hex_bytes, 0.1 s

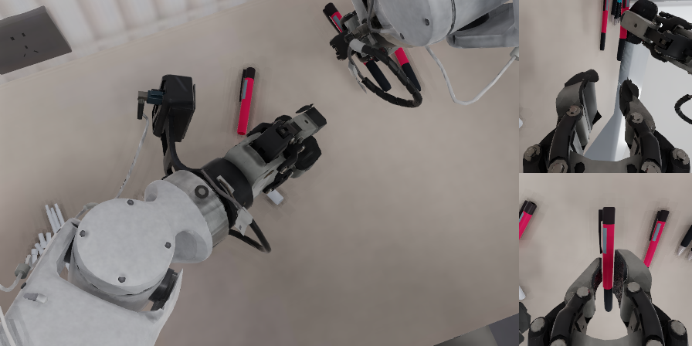R 102 673 369, -18 94 29, 85 0 52, 11. L 46 657 262, 67 37 65, 30 -93 23, 21. Camera 745, 0 95 31, 100 0 0

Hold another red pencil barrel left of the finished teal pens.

80483F83A7DD808831FFF81279575E87F8107F4D04
